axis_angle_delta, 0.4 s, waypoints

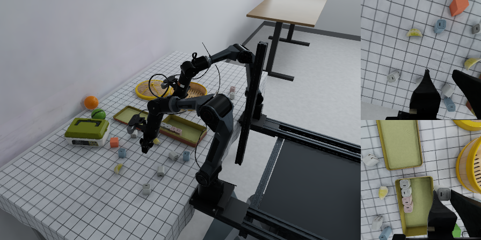R 325 -50 118, 25 -6 -96, -14 -99 3, 29. L 290 281 111, 26 9 -96, 25 -97 -2, 54. Camera -213 932 875, 37 -70 -61, -88 -47 1

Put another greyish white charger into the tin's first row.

right position: -9.4 9.7 -2.2; rotation: 0.37 -0.53 0.76 4.8; gripper: 1.7
left position: -6.7 11.6 -1.8; rotation: -0.03 -0.10 0.99 13.0; gripper: 5.5
